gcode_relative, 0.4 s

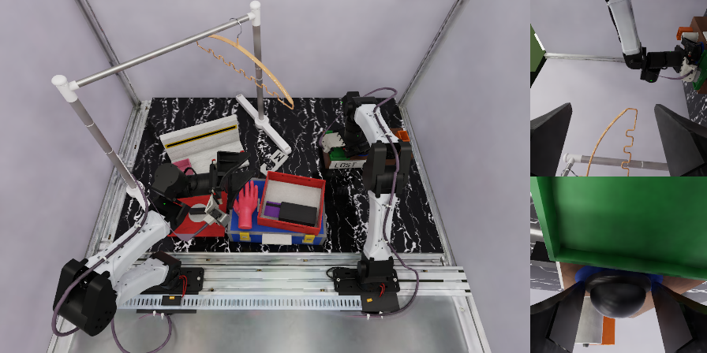R 476 -344 70, 6 -19 -98, 95 32 0, 69. L 219 58 323, 7 -99 11, 4 -11 -99, 85. Camera -171 12 947, 50 0 -86, 0 -100 0

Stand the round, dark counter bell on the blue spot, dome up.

T1 G91 G1 X0.4 Y0.3 Z0.3 A0.0 B0.0 C0.0 S54.3
T2 G91 G1 X0.0 Y0.0 Z0.0 A0.0 B0.0 C0.0 S85.2
